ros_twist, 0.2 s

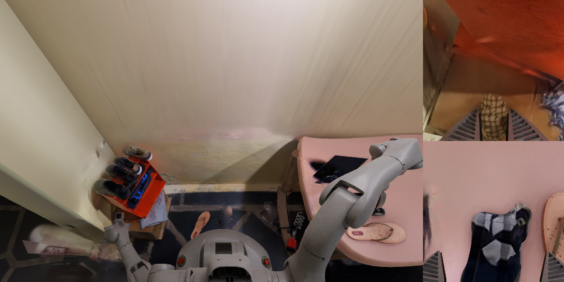R 354 -652 817, 0 -32 -95, -98 -17 5, 119. L 396 682 240, 43 18 -89, 15 -98 -12, 32. Camera -60 32 1655, 66 3 -75, 2 -100 -3

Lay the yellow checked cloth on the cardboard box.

right_twist: {linear: {x: 0.000, y: 0.000, z: 0.000}, angular: {x: 0.00, y: 0.00, z: 0.00}}
right_gripper: {position: 0.120}
left_twist: {linear: {x: -0.002, y: 0.001, z: -0.024}, angular: {x: 0.01, y: 0.04, z: 0.02}}
left_gripper: {position: 0.029}
